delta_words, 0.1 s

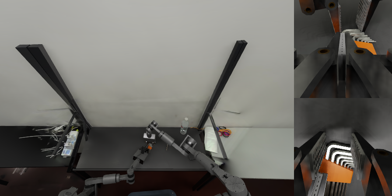R -9 1196 563, 3 99 16, 99 0 -16, 30. L -38 1186 523, 35 51 78, 90 5 -43, 0. Camera 1213, -2 72 70, 100 3 0

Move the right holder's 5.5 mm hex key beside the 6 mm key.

R right 3 up 3 away 9 tipaway 0 close 8 L left 1 down 5 near 2 tipnear 2 tipleft 1
